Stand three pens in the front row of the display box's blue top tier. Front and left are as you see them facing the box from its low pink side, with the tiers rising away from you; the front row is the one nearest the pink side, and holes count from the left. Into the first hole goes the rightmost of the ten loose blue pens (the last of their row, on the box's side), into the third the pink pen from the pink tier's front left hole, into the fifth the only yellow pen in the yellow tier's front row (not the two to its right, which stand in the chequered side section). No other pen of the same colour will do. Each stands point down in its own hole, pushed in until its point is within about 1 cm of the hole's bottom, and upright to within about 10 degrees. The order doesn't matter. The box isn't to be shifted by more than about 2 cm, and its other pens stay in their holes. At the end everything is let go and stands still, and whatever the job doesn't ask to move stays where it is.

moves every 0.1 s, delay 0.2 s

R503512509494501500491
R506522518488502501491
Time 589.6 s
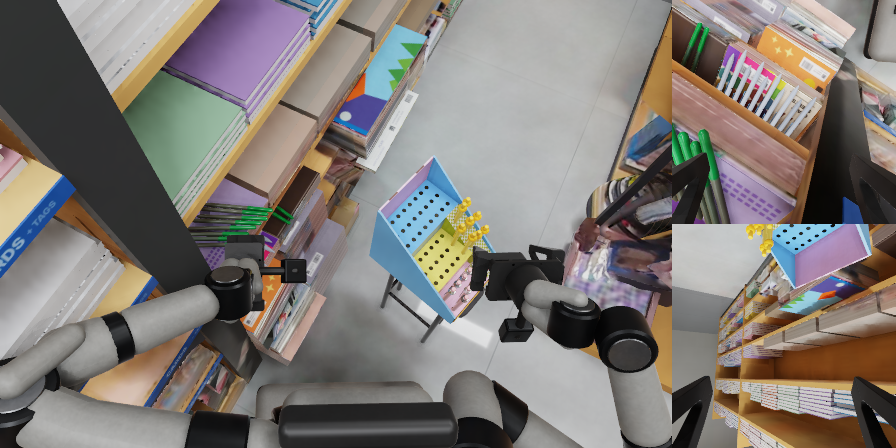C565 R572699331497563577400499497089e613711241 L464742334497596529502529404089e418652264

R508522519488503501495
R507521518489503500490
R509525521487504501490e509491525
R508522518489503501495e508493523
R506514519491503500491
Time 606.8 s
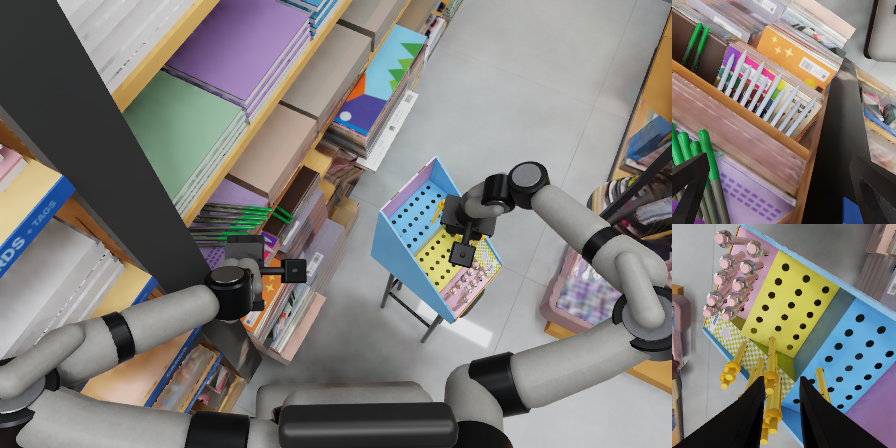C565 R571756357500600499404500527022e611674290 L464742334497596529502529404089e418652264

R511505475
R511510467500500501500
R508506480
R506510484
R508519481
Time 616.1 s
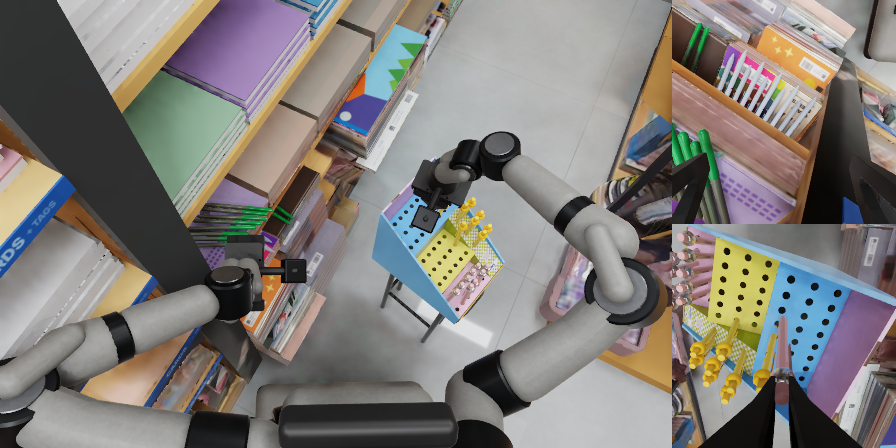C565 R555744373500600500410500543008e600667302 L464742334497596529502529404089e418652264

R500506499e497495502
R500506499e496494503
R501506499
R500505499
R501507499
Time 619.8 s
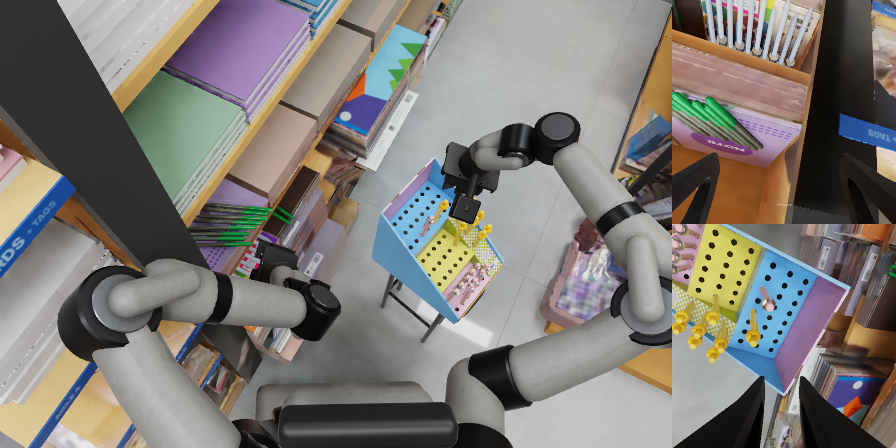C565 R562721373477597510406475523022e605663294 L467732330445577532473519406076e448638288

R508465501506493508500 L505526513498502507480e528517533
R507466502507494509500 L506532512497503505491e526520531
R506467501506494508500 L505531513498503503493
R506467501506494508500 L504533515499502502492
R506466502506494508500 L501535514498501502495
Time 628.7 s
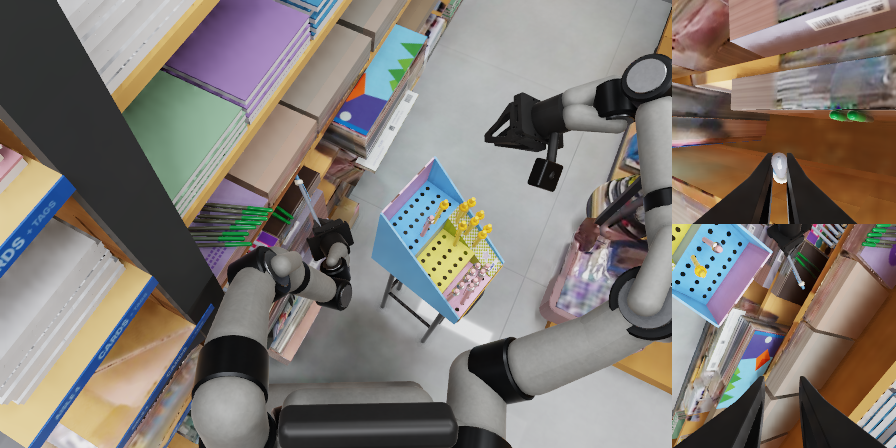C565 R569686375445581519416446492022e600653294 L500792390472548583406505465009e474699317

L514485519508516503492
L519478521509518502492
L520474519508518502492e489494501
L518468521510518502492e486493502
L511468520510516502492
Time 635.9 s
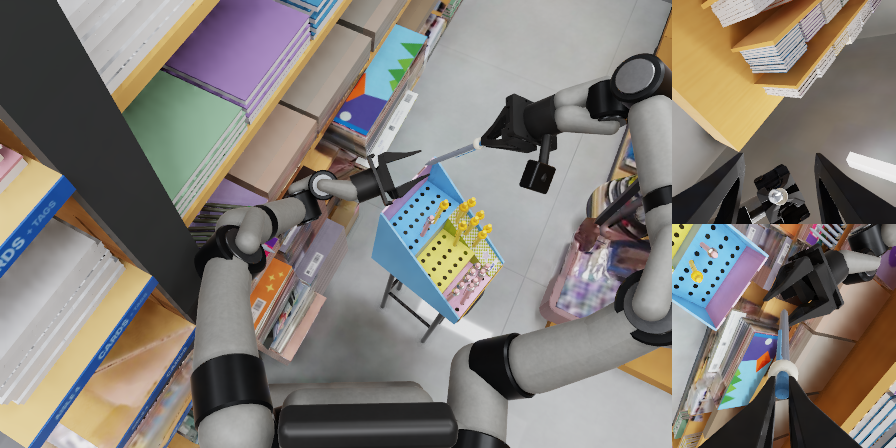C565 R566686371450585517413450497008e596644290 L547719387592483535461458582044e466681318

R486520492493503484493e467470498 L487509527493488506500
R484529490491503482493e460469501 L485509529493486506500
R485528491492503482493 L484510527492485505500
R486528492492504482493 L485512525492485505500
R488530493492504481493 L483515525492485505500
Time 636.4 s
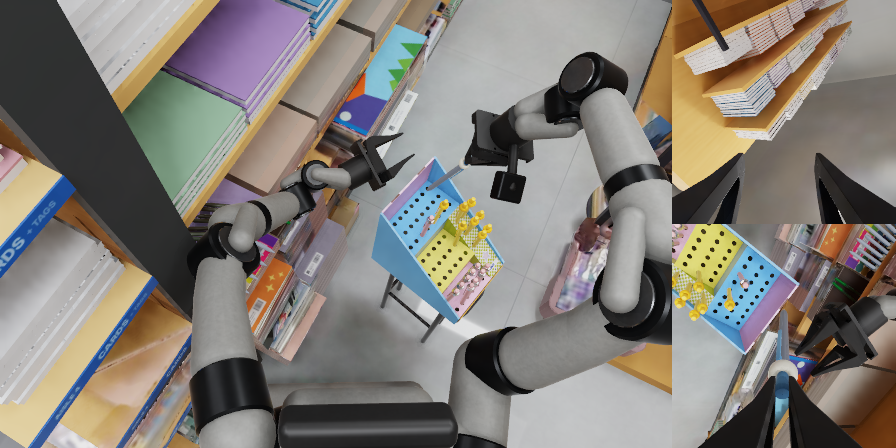C565 R559694367473596510404473504008e583633290 L540724399584497555448463577044e464678318

R490531495493503483493e479498511 L480518525492486505500
R491532495493503485493e498507511 L478520524492486505500
R492522497495502492493 L484513517495490503500
R494526498497501498493 L492503509499496501500
R493531501 L498500503
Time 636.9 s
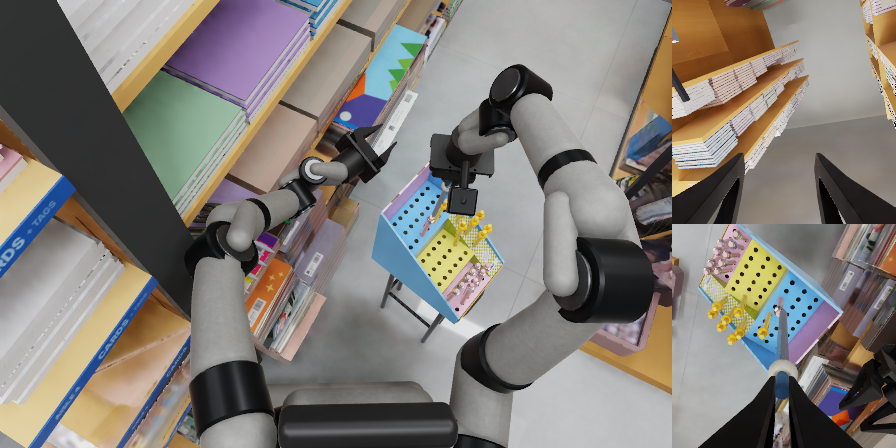C565 R554709364499600499401499511008e573630294 L532732410569512571435467569044e464677318

R491538499e527520509 L498501502
R494524499e530520505 L499501501
R497523500 L499501501
R495529503 L499501501
R493535502e521527511
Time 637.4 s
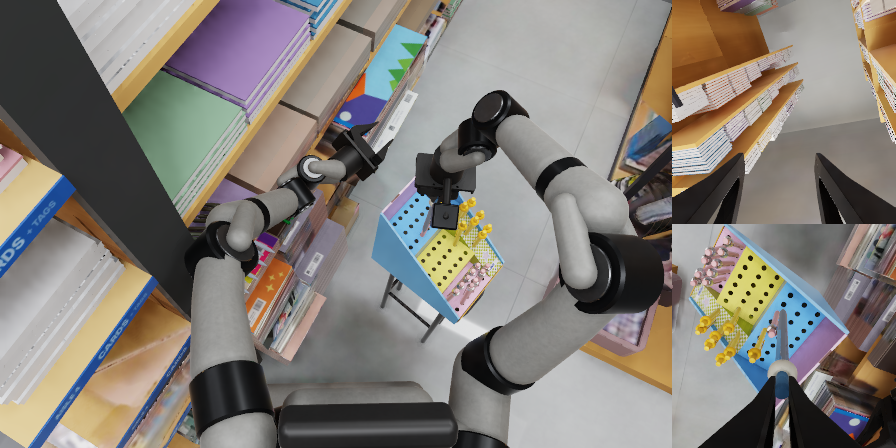C565 R552721365500600500401500513008e580638298 L531732411569512572435467568044e464677318

R496526500e525527508
R500520500
R500517502
R497516502e513518504
R497514501e515520503
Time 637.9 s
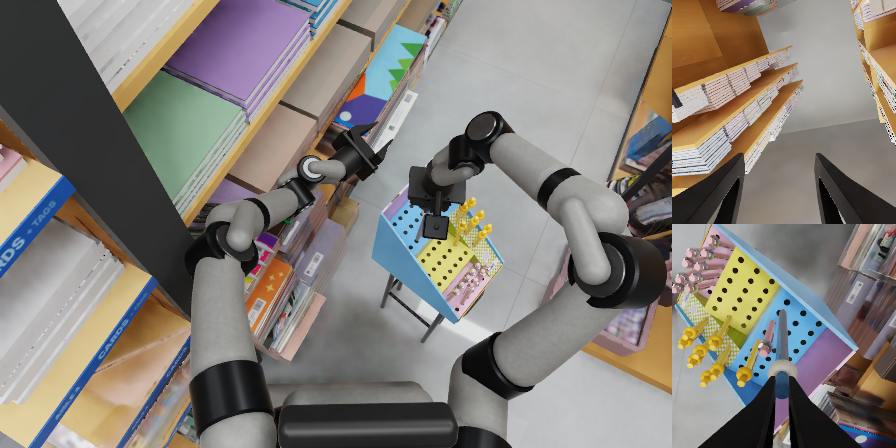C565 R550734366501600499401501512008e587647302 L531732411569512572435467568044e464677318

R501513500
R501509502
R499506502
R499505502e509513500
R499506502e510515500
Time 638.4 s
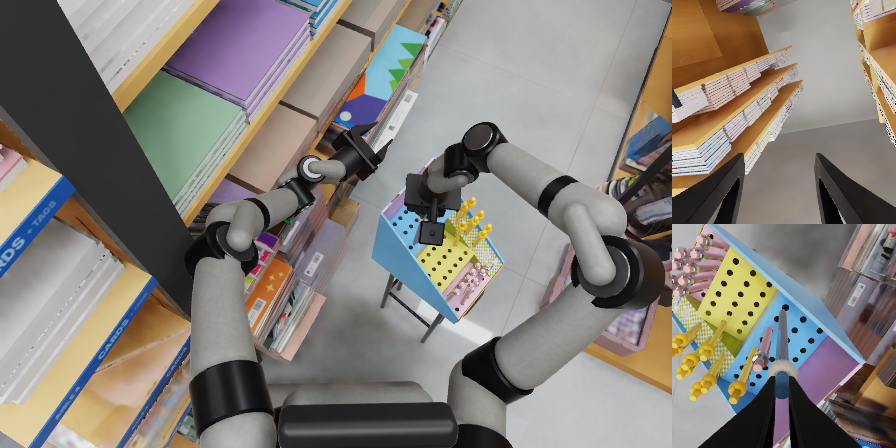C565 R550740366500600498401500512008e591653304 L531732411569512572434467568044e464677318

R501507501
R501506501
R499501502
hold
hold
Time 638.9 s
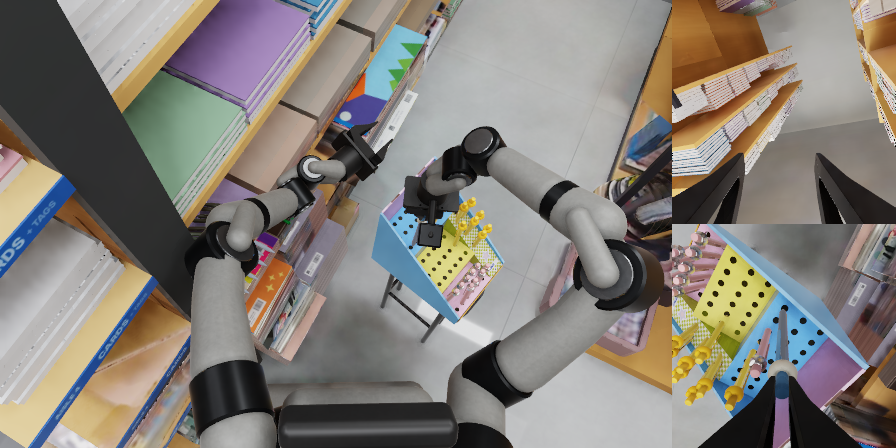C565 R549743366500600498401500512008e593657304 L531732411568512572434467568044e464677318

hold
R499502501
R499505501
R500507501
R499507501e505511501
R498506501e506512500
R501507500
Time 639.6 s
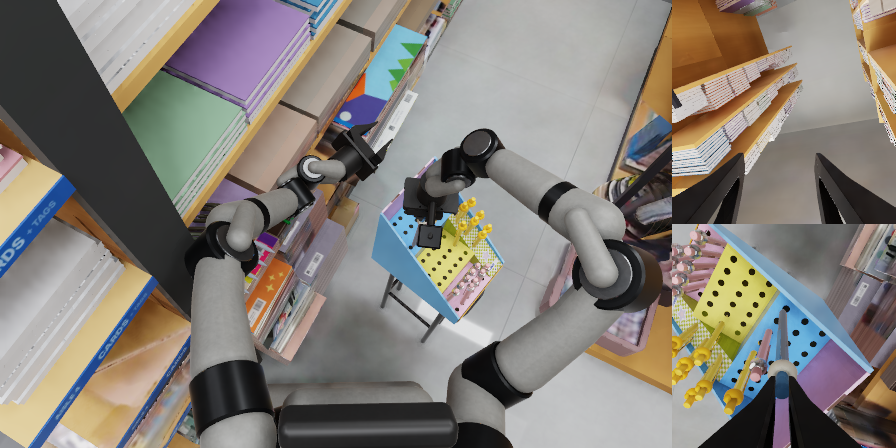C565 R549744366500600499401500511008e593658304 L531732411568512572434467568044e464677318

R502507501
R501506501
R500506501
R500506500
R500507500e504508500
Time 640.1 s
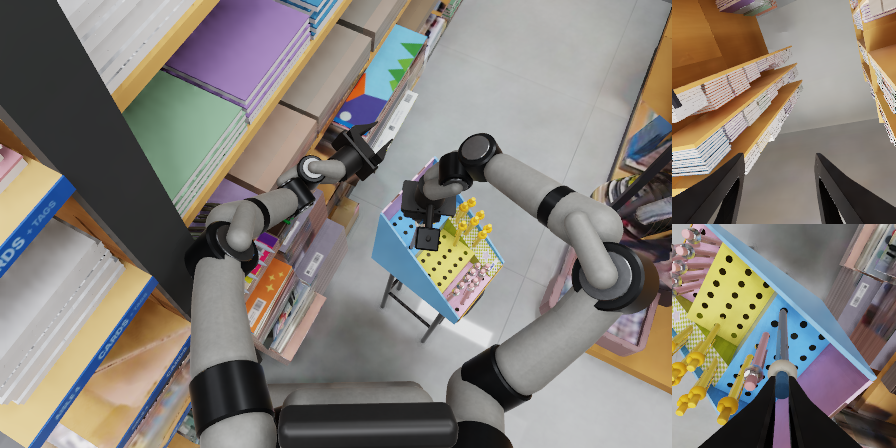C565 R549748366500600499401500512008e594662305 L531732411568512572434467568044e464677318

R500507500e504509500
R501508500
R501507500
R500506501
R500506501
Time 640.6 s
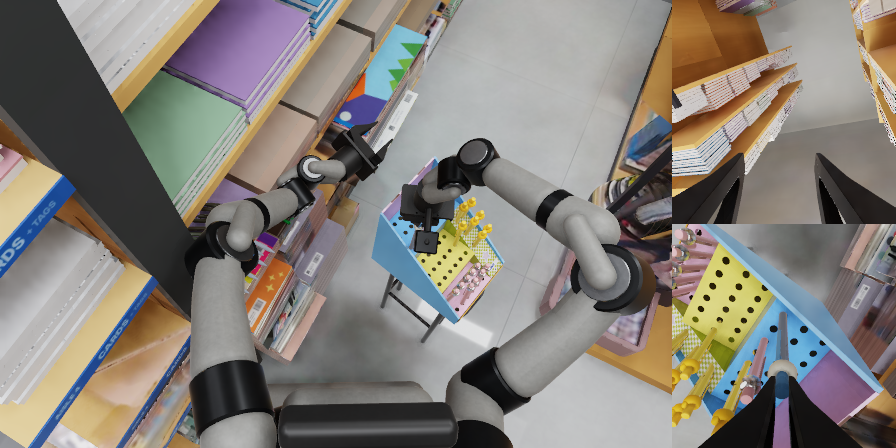C565 R549751366500600498401500512008e595665306 L531732411568512572434467568044e464677318

R500507500
R500507500
R499508500
R499508500
R499508500
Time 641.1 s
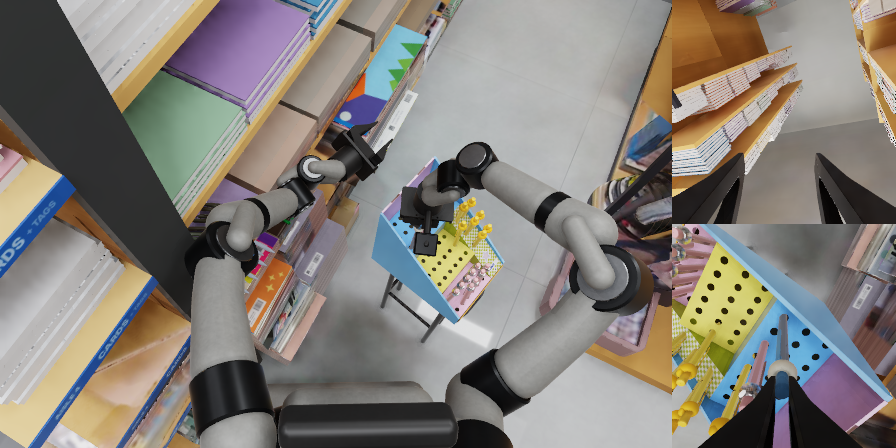C565 R549754366500600499401500512008e595666306 L531732411568512572434467568044e464677318

R499507500
R499505500
R500503500
R500500500
hold
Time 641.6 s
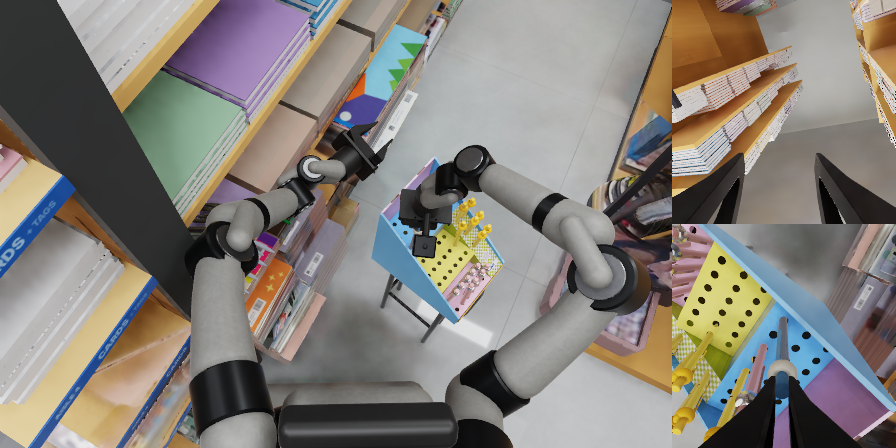C565 R549756366500600499401500512008e595667306 L531732411568512572434467568044e464677318

hold
hold
R500500500500500500515
R499500500500500500515
R499500500500500500513
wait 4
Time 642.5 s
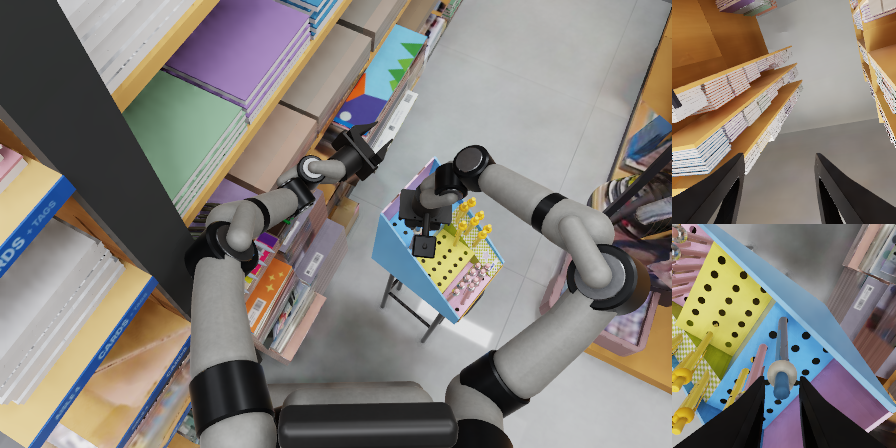C565 R549756366500600499401500512022e595666306 L531732411568512572434467568044e464677318

R500478500
R500455500
R501440501
R503441501
R504466499e502489492
R504488500e504500497
R503502497
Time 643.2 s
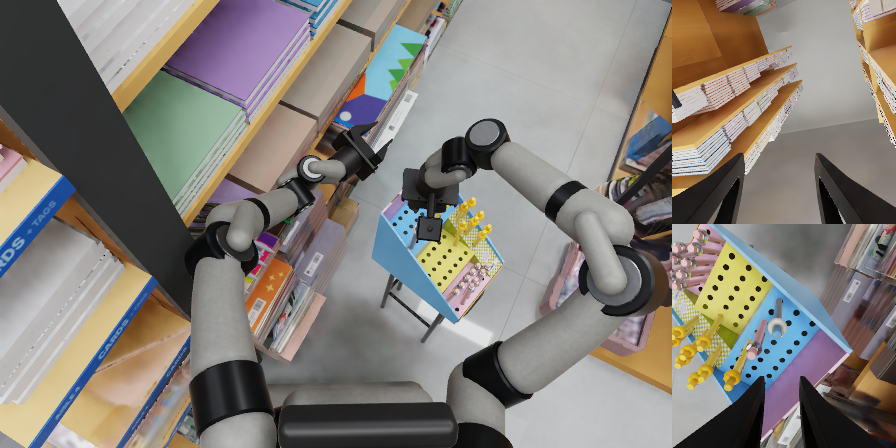C565 R548734367500600500401500512022e594657303 L531732411568512572434467568044e464677318

R502502498
R502501498
R501501498
R501500498
hold
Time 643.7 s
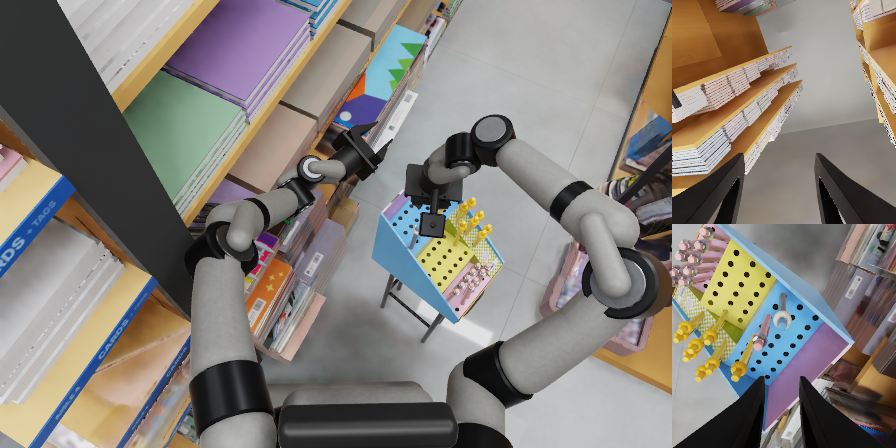C565 R549733367500600500401500512022e595657302 L531732411568512572434467568044e464677318

hold
hold
hold
hold
hold
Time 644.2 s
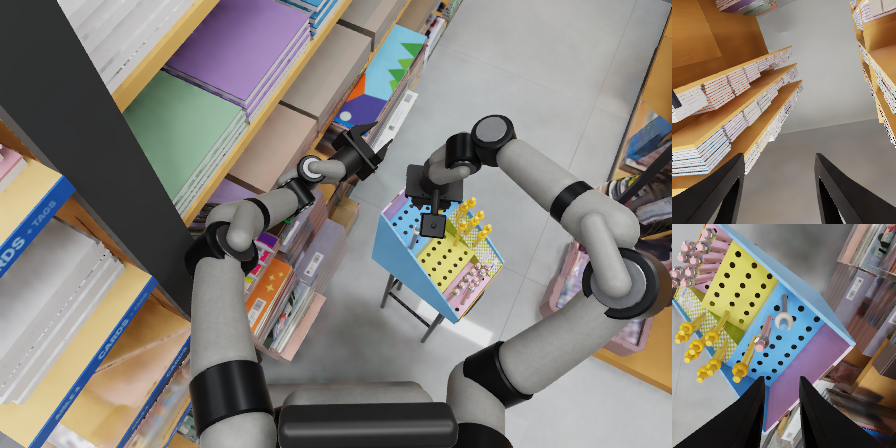C565 R549733367500600499401501512022e595657302 L531732411568512572434467568044e464677318

hold
hold
hold
hold
hold
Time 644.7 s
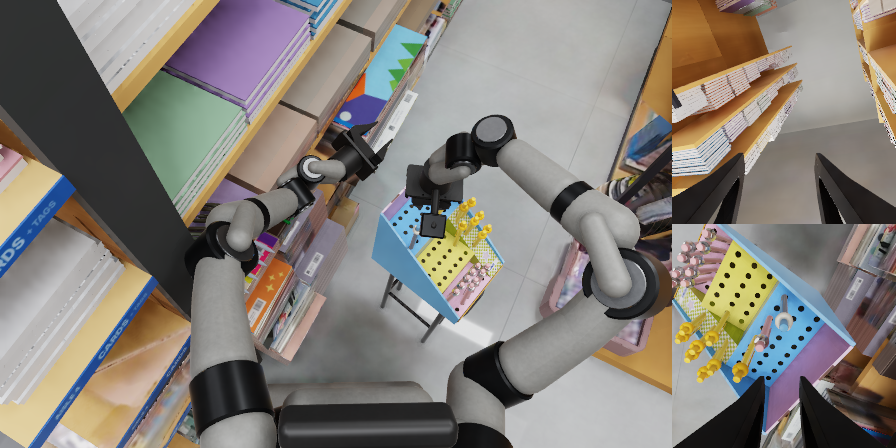C565 R549733367500600499401500512022e595657302 L531732411568512572434467568044e464677318

hold
hold
hold
hold
hold
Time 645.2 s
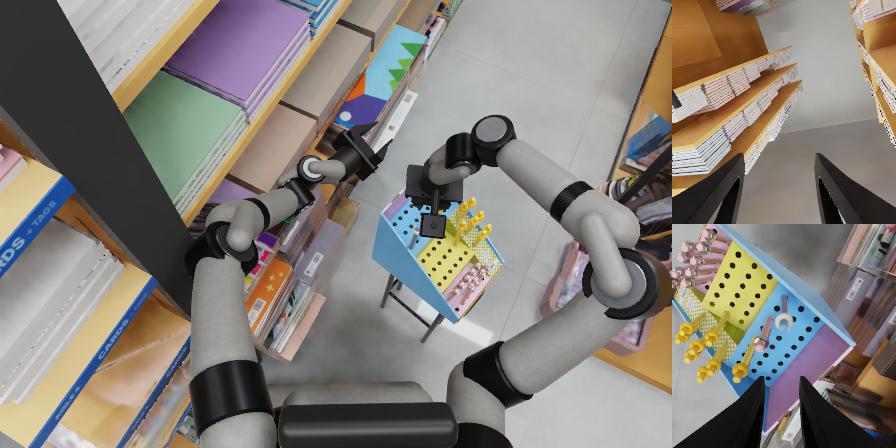C565 R549733367500600499401501512022e595657302 L531732411568512572434467568044e464677318

done
